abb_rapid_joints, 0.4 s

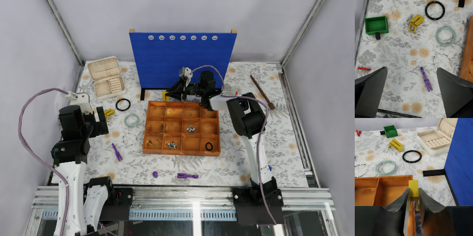R joints 25 136 85 47 -61 -1, 452 67 123, 7 100 -1, 100 -7 -3, 14. L joints 8 41 50 -45 0 1, 227 345 228, 80 14 -58, 16 -99 -2, 80. Camera -176 25 981, 50 0 -87, 0 -100 0
T_ROB_R: MoveAbsJ [24.9,136.1,85.2,47.1,-61.2,-1.2], vmax, fine, tool0;
T_ROB_R: g_MoveTo 14.0;
T_ROB_L: MoveAbsJ [7.8,41.1,49.8,-44.8,-0.1,0.5], vmax, fine, tool0;
T_ROB_L: g_MoveTo 79.7;

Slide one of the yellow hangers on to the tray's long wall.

T_ROB_R: MoveAbsJ [25.0,137.1,84.6,48.9,-62.3,-2.5], vmax, fine, tool0;
T_ROB_R: g_MoveTo 0.0;
T_ROB_L: g_MoveTo 79.1;
